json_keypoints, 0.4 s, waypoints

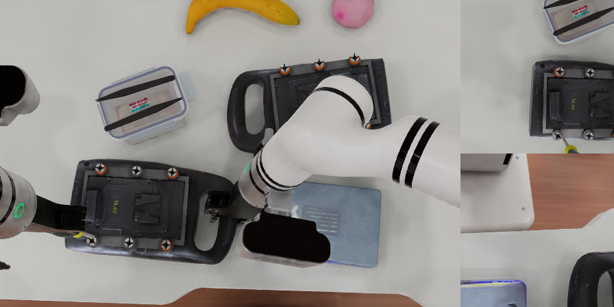R 258 65 43, -13 35 -93, 9 93 34, 34. L 217 235 229, 2 1 -100, 0 -100 -1, 19. Camera 139 9 800, 27 7 -96, 2 -100 -7
{"right": {"points": [273.9, 22.7, 154.1, 255.4, 39.8, 33.7, 260.3, 90.7, 52.4]}, "left": {"points": [214.6, 233.0, 349.3, 217.3, 215.1, 229.0, 217.3, 254.5, 229.6]}}

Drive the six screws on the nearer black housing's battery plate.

{"right": {"points": [273.8, 22.6, 154.1, 256.9, 55.9, 39.6, 258.8, 74.6, 46.5]}, "left": {"points": [215.9, 234.6, 347.1, 206.8, 230.4, 227.1, 222.2, 243.1, 227.2]}}
